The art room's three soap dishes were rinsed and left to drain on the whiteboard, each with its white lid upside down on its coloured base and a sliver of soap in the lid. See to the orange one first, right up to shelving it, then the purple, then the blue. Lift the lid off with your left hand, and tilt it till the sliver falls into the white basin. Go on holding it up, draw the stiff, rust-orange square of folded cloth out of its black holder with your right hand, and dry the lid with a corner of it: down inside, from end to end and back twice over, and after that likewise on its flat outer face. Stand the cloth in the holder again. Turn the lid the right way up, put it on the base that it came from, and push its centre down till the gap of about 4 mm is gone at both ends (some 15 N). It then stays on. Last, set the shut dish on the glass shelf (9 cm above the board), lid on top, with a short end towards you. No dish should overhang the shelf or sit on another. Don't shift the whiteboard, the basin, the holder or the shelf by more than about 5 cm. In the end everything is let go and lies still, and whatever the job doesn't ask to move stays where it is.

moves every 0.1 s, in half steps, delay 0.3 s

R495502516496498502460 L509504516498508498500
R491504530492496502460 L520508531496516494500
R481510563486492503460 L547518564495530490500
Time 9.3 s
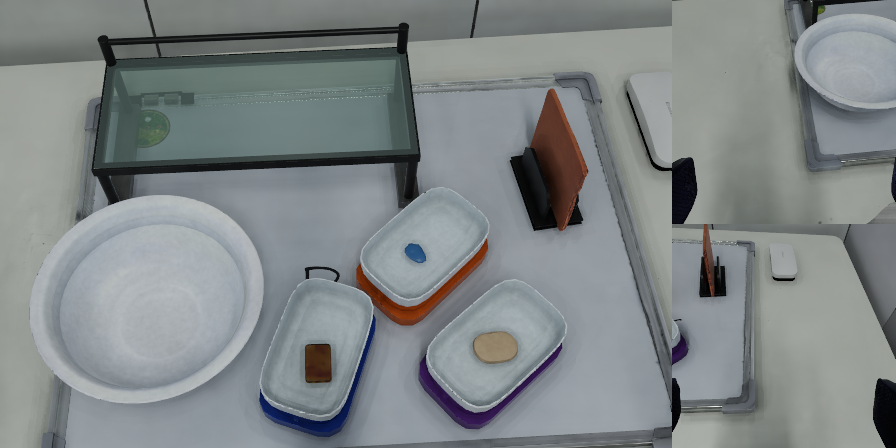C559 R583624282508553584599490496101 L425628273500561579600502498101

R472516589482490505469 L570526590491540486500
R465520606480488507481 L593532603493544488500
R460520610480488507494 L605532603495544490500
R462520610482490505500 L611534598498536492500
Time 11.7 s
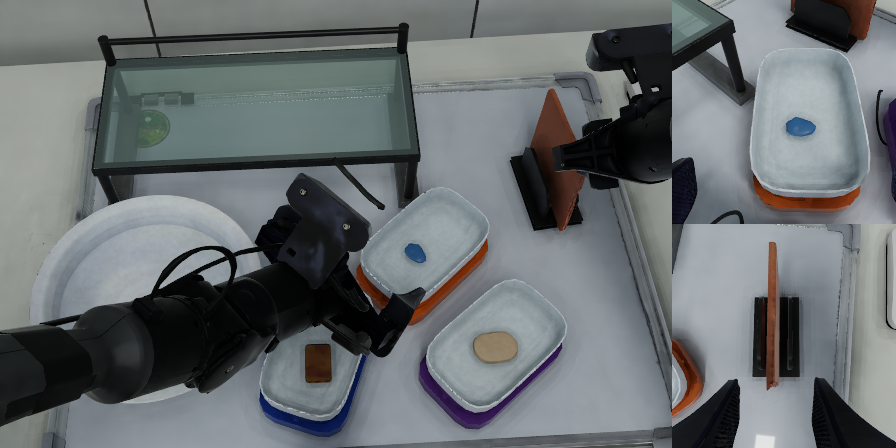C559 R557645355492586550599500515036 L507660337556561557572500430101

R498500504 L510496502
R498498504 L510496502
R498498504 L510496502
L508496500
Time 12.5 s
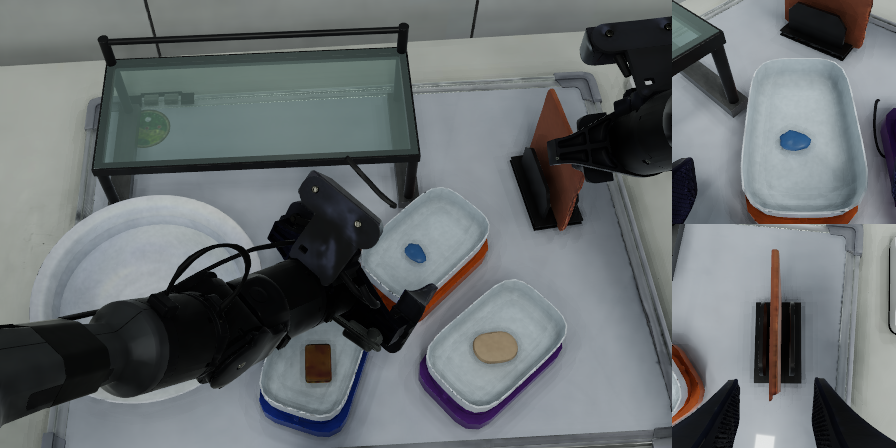C559 R556645356492587550599500515036 L509660338557559557571500429101

L504508502498500502491
L508516504496500504491
L514534509494500508495
L517550511490500509500
L515556511487500511500
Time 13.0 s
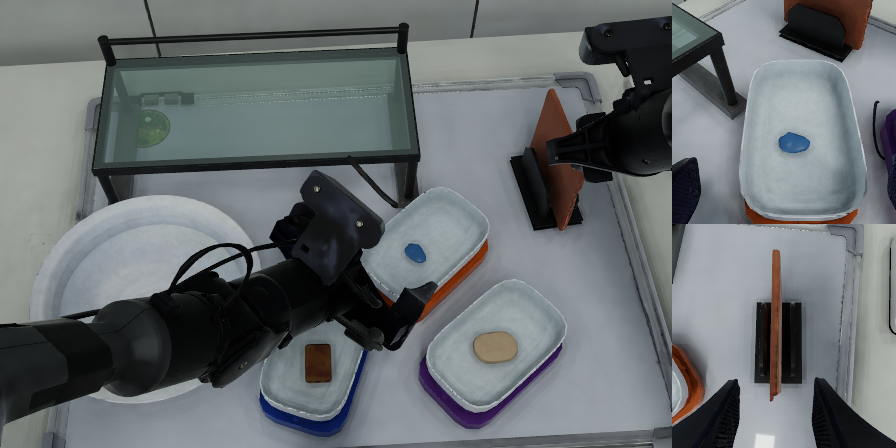C559 R556645356492587549599500516036 L510660338557559557571500429092

L514552509487500511500
L508538504492500510500
L502524502494500506500
L498514498496500504500
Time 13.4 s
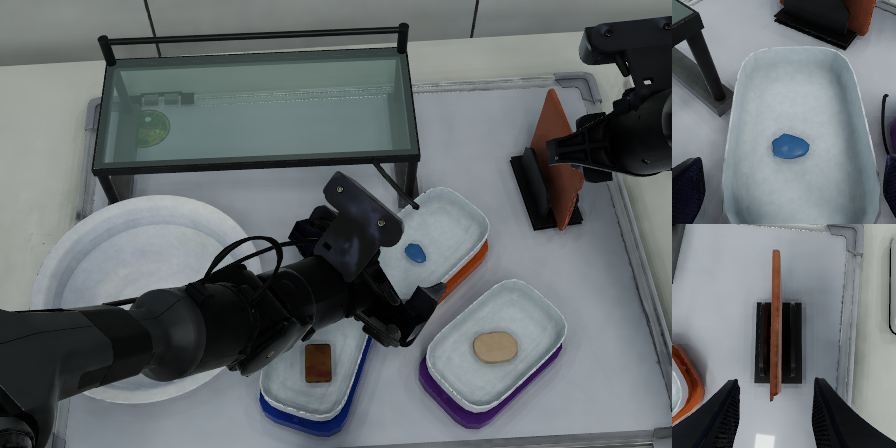C559 R556645356492587549599500516036 L514668341555564554570500429092

L496508498
L494506500496498504491
L494506500496498504491
L494506498496498502482
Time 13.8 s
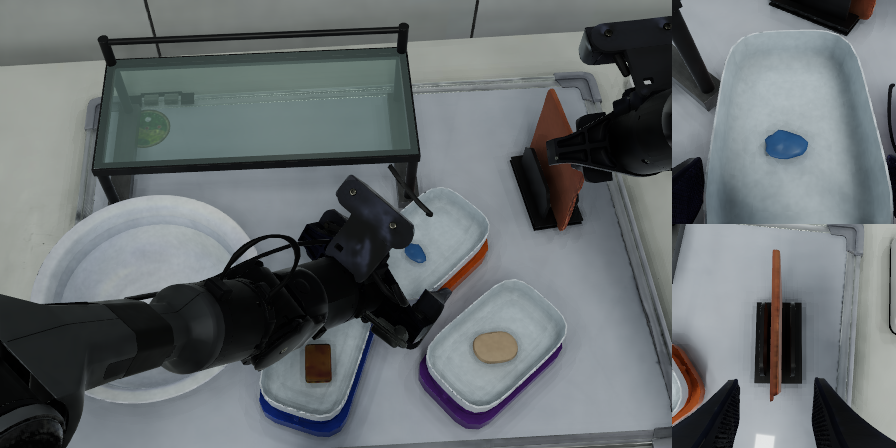C559 R556645356492587549599500516036 L515670341555565553569500428092

L494506498498498502482
L496504498498498502482
L496504498500500502482
L496504498498498502491
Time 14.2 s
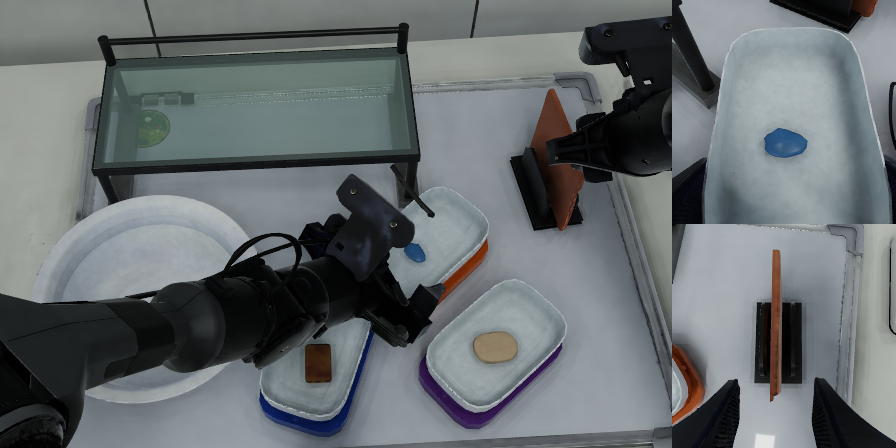C559 R556645356492587549599500516036 L515670341554566552570500428078

L496504498498500502491
L496504498498500502491
L496504498
L496504500
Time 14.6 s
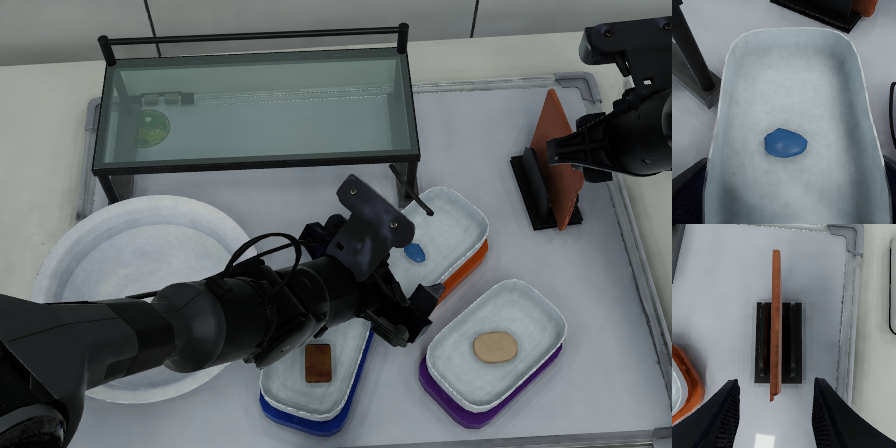C559 R556645356492587549599500516036 L515670341554566553570500428078

L496504500
L496504500
L498504498
L498502498
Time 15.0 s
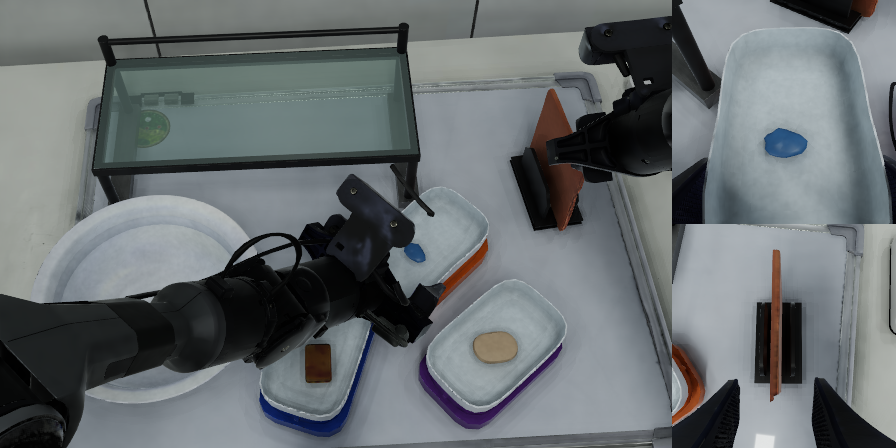C559 R556645356492587549599500516036 L515670341554566552570500428078

hold
L496490500502500498490
L494476502506500496490
L474448495516506501490
L456418490526512503490
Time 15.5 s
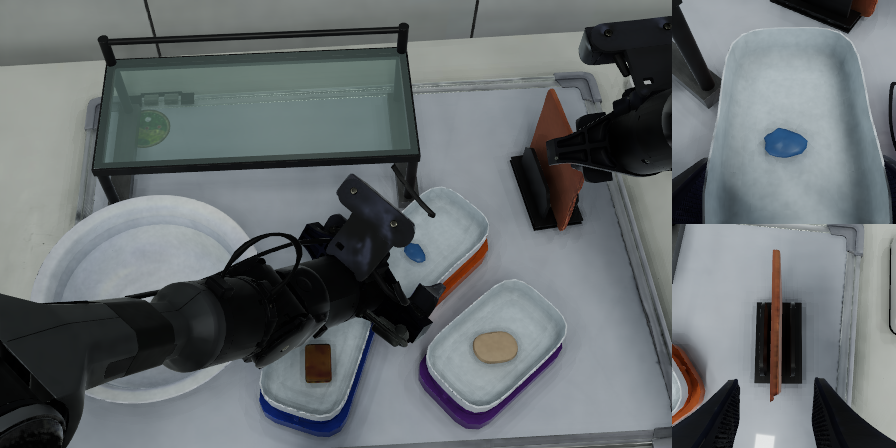C559 R556645356492587549599500516036 L514670341554566552570500428078

L424400488537516512490
R500500498 L402394489545518518490
L382410490551520527490
L372424496553518529490
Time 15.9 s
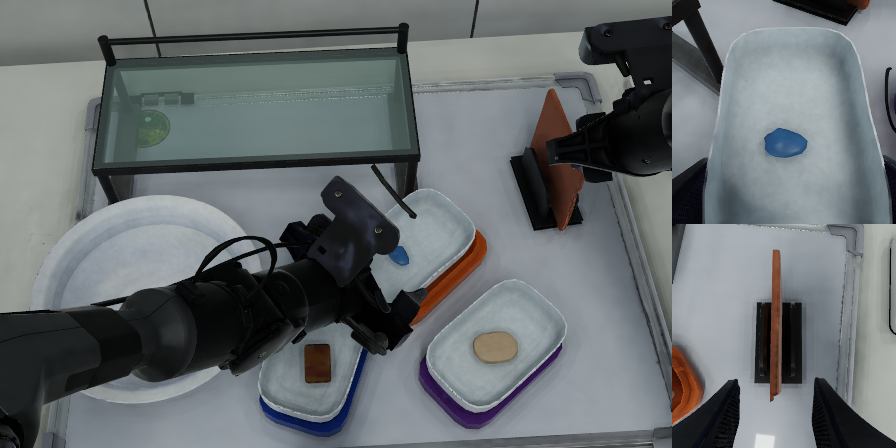C559 R556645356492587549599500516036 L507663338552566554566509426078

L366436501553516529490
L366444503555516531490
R498500498 L366448505556516533490
R498500496 L366450505558514537490
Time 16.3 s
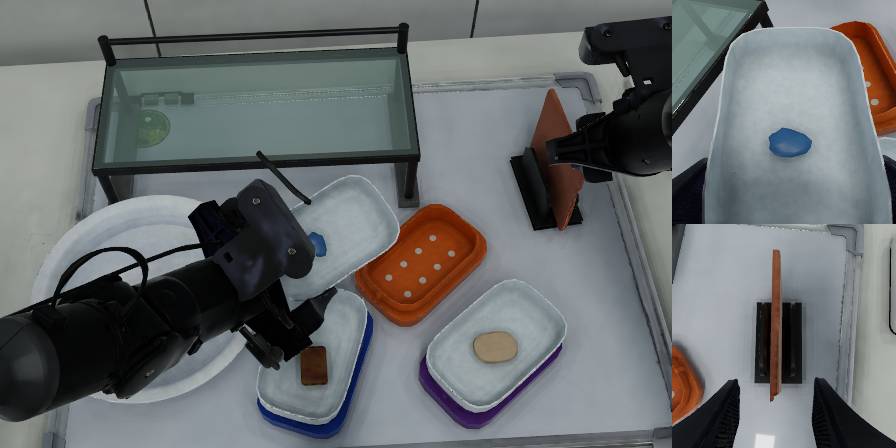C559 R556645356492587549599500516036 L484654335546562564554537425078

L368452503558514539490
R500500498 L370452501558512541490
R500512504 L402450501558518543490
R499524512 L434448501558528547490
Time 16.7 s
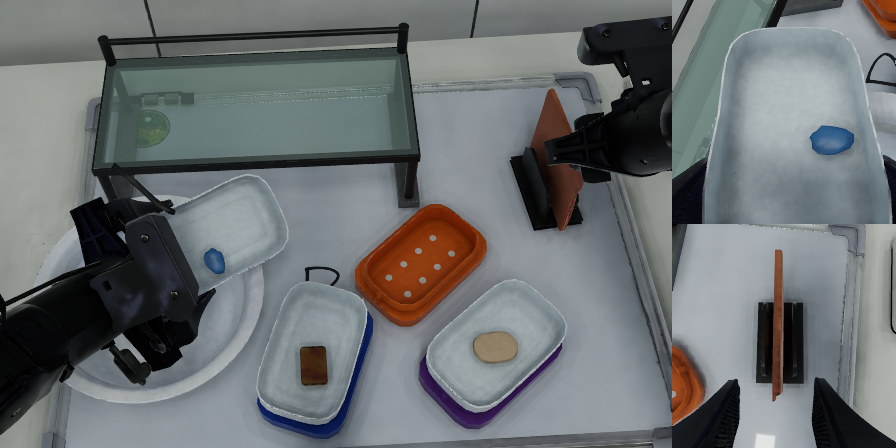C559 R556645356492587549599500516036 L458650335537555575537566434078

R497542524 L474444503556536549490
R496558534 L502442500556544551490
R496562538 L516442497555546553490
R496562540 L522444495555546553490
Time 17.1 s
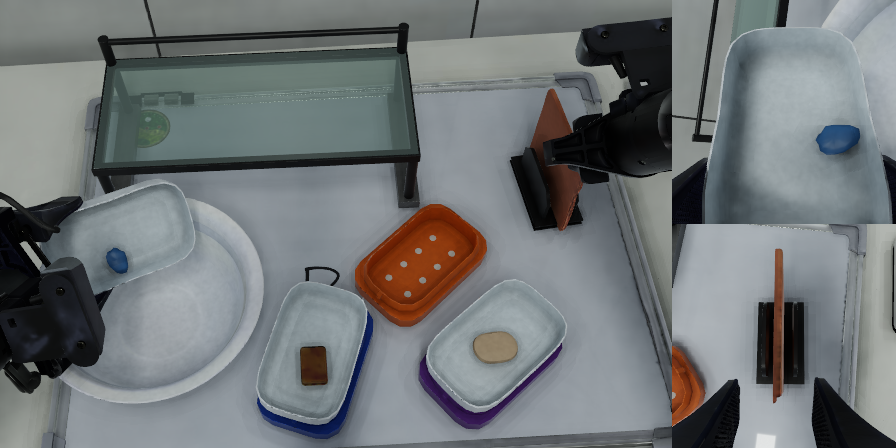C559 R555647357492587549599501516036 L442647334533544583508587451078

R496548534 L522446491555546553490
R498532530 L525448487555544553490
R501512524 L525450483557544553490
R503502520 L525452481557544553490
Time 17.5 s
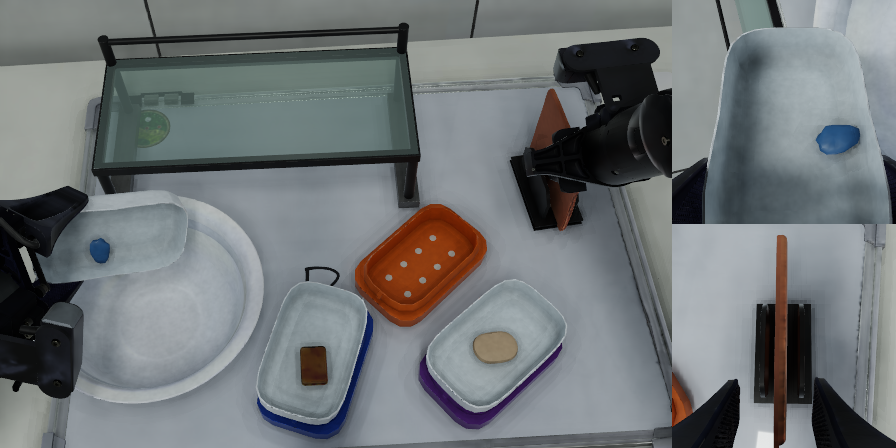C559 R554658361491588547599501516036 L444642334542536584470592475078

R503496516 L525454477558544551490
R503496514 L525456475558544549490
R503496512 L523460477548536536490
R503496512 L521464481541528528490
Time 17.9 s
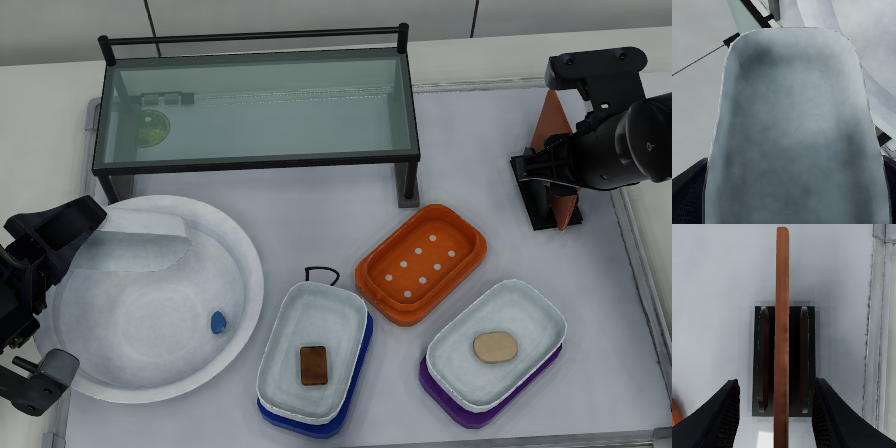C559 R554660363491588547599501516036 L446638331551530581440579509078

R503498510504500498464 L517468487527518513490
R504498506502500500464 L512472493518510503490
R502500504500500500478 L510474495512506497490
R502500500500500500494 L510476497510506495490
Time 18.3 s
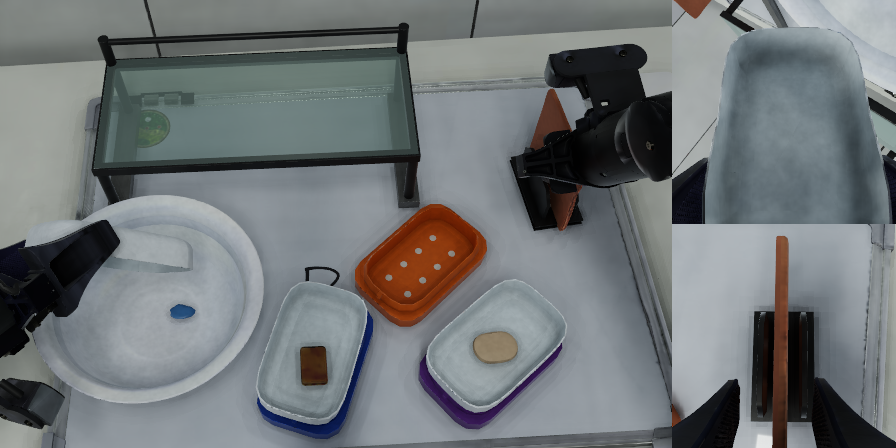C559 R554660364492587549599501516022 L448636329558526577428562533078

R498502498500500500495 L510476497510504495490
R498502498500500500495 L510476497510504495490
L508480496508504496490
L504486498504502496490
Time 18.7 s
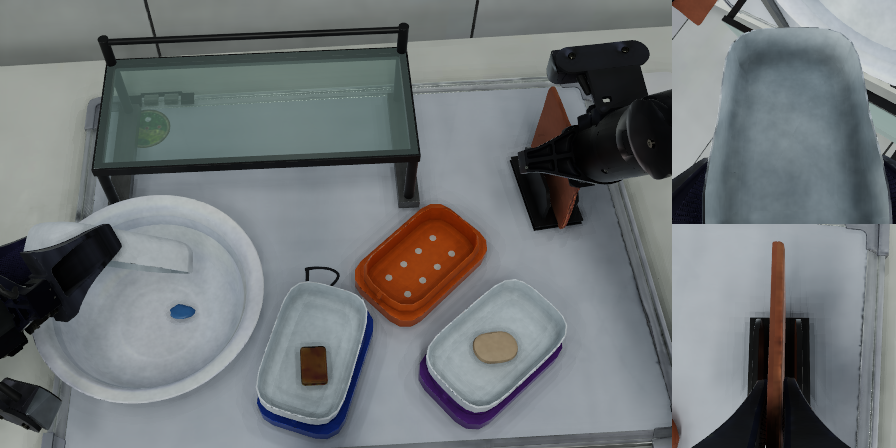C559 R554660364492587549599500515005 L448635329559525577429561535078

L502492500
hold
hold
hold
